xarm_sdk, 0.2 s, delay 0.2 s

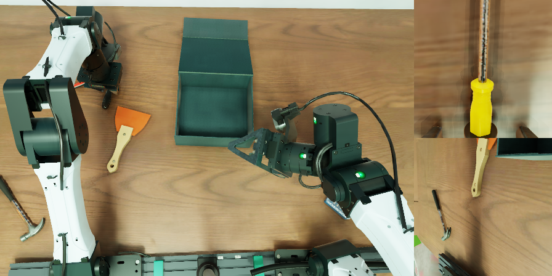R 232 -75 189, 25 82 -52, -1 -54 -84, 97. L 473 263 13, -2 -1 -100, -16 -99 1, 39. Camera 63 29 785, 32 -4 -95, -3 -100 4
right.set_servo_cartesian([232.3, -75.5, 188.9, -121.6, -7.4, -12.7])
right.set_gripper_position(830)
left.set_servo_cartesian([473.2, 262.7, 13.4, 179.3, 1.1, -9.0])
left.set_gripper_position(337)

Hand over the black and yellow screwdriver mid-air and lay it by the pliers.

right.set_servo_cartesian([232.2, -75.5, 188.7, -121.6, -7.4, -12.7])
right.set_gripper_position(848)
left.set_servo_cartesian([472.3, 264.7, 81.4, 179.9, 1.6, -8.9])
left.set_gripper_position(509)
